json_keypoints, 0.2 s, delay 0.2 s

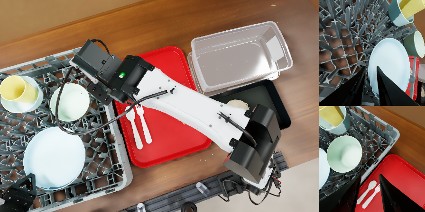R 399 95 184, 36 40 -85, 61 -79 -11, 40. L 213 379 128, 67 -14 -73, 37 -78 50, 26. Camera 161 -5 751, 21 -7 -97, -33 -95 -1
{"right": {"points": [356.2, 47.5, 285.1, 380.6, 118.5, 186.9, 417.1, 71.3, 180.2]}, "left": {"points": [132.2, 396.2, 215.1, 221.4, 361.4, 139.2, 204.3, 397.3, 116.5]}}

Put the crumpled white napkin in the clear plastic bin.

{"right": {"points": [342.7, -11.2, 278.1, 343.7, 55.5, 172.8, 395.5, 12.3, 167.7]}, "left": {"points": [133.5, 399.4, 241.7, 223.0, 366.9, 165.2, 205.7, 403.1, 143.1]}}
